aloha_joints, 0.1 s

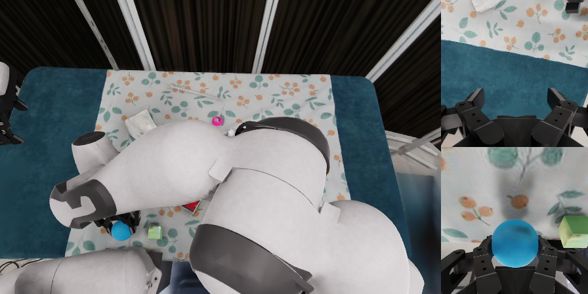R joints 48 35 21 -113 21 127 1, 114 287 49, -54 -6 -84, 10 -99 0, 53. L joints 15 -22 22 -144 10 123 61, 333 509 275, 0 0 -100, -97 -24 0, 85. Camera 88 7 851, 36 1 -93, 7 -100 2
[0.256, -0.381, 0.383, -2.505, 0.169, 2.143, 1.067, 1.00, 0.843, 0.614, 0.360, -1.964, 0.371, 2.222, 0.015, 0.62]

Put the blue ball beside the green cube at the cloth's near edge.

[0.256, -0.381, 0.383, -2.505, 0.169, 2.143, 1.067, 1.00, 0.846, 0.639, 0.361, -1.955, 0.380, 2.247, 0.030, 0.15]
